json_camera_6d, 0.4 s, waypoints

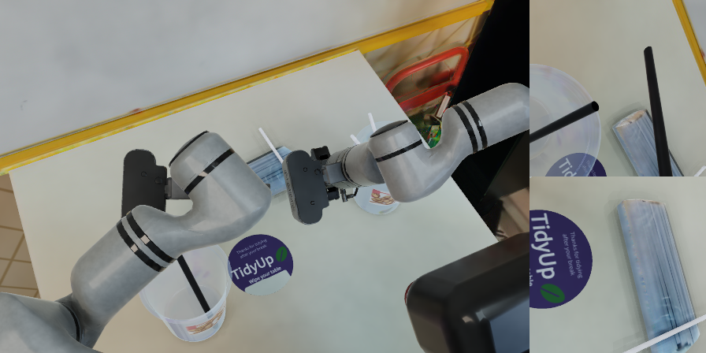R 84 0 980, -23 7 97, -23 -97 2, 15. L -67 28 828, -7 8 99, 3 -100 8, 10. Camera 973, 0 -53 -85
{"right": {"position": [0.084, 0.000, 0.980], "rotation": [-0.946, 0.220, -0.239, -0.231, -0.973, 0.017], "gripper": 0.015}, "left": {"position": [-0.067, 0.028, 0.828], "rotation": [-0.997, -0.039, -0.071, 0.033, -0.996, 0.083], "gripper": 0.010}}

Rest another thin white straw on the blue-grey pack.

{"right": {"position": [0.098, -0.038, 0.959], "rotation": [-0.700, 0.683, -0.210, -0.688, -0.723, -0.056], "gripper": 0.015}, "left": {"position": [-0.037, 0.045, 0.912], "rotation": [-0.823, -0.549, -0.147, 0.537, -0.836, 0.115], "gripper": 0.006}}
